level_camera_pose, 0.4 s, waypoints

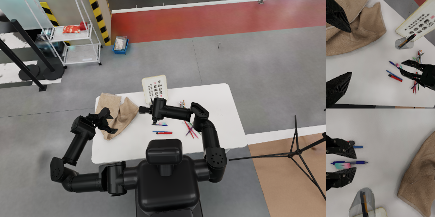R -99 1347 626, -16 98 11, 10 -9 99, 25. L -364 1269 566, 50 82 28, 47 0 -88, 95. Camera 1437, -2 88 48, 100 2 0
R475837407484598511510491599025 L409817392550582528547500412095

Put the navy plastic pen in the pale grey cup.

R475856408484598511510491599022
